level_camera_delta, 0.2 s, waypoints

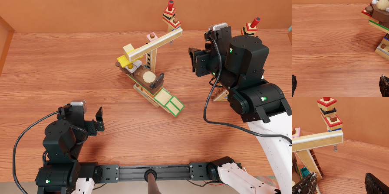R 166 440 317, -27 46 85, 95 0 30, 50. L -210 581 160, 3 52 85, 100 -1 -2, 96. Camera 796, 0 94 34, 100 0 0

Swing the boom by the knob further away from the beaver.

R517519466494503498501 L500500500500500500501
